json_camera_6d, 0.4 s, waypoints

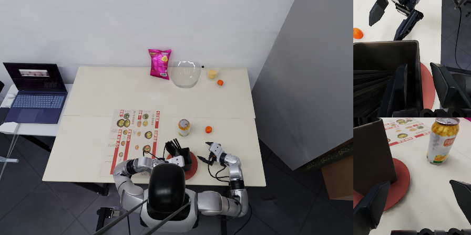R 139 170 1065, -77 -23 60, 53 -75 40, 83. L 44 236 992, 82 13 55, 15 88 -44, 32. Camera 1116, -2 -47 -88
{"right": {"position": [0.139, 0.170, 1.065], "rotation": [-0.354, -0.627, -0.694, 0.532, -0.745, 0.402], "gripper": 0.083}, "left": {"position": [0.044, 0.236, 0.992], "rotation": [0.546, -0.447, -0.709, 0.150, 0.885, -0.442], "gripper": 0.032}}

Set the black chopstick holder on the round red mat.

{"right": {"position": [0.139, 0.170, 1.065], "rotation": [-0.354, -0.627, -0.695, 0.532, -0.745, 0.402], "gripper": 0.083}, "left": {"position": [0.013, 0.220, 0.940], "rotation": [0.446, -0.493, -0.747, 0.176, 0.867, -0.467], "gripper": 0.034}}
